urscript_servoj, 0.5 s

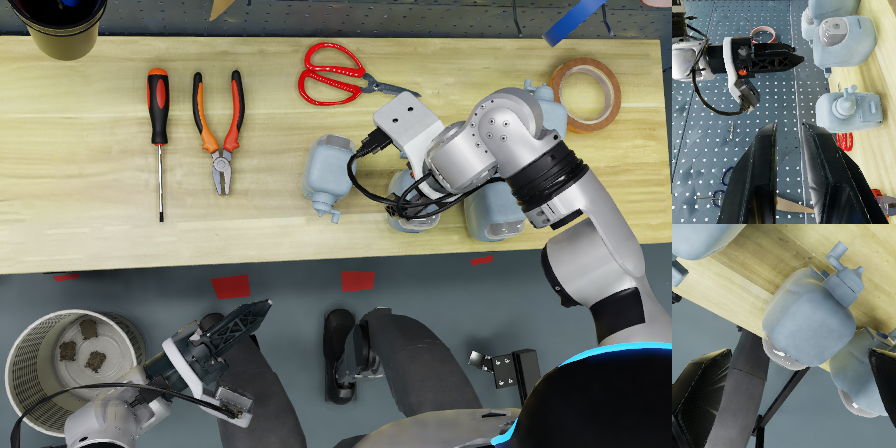R joints -79 -10 40 48 93 92 -47, 268 -35 125, -1 -6 -100, 61 -79 4, 79. L joints 13 51 -17 15 91 -33 70, 131 147 143, 59 -80 0, 0 0 -100, 14. Camera 148 202 876, 10 -18 -98, 0 -98 18
servoj([-1.3718, -0.1774, 0.6972, 0.8324, 1.6210, 1.6047, -0.8270]) # right
rq_move(8) # right
servoj([0.2217, 0.8981, -0.2896, 0.2694, 1.5870, -0.5711, 1.2213]) # left
rq_move(211) # left

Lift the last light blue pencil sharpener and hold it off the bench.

servoj([-1.5985, -0.1925, 1.2353, 0.5980, 1.2499, 1.5433, -0.0196]) # right
rq_move(4) # right
rq_move(208) # left
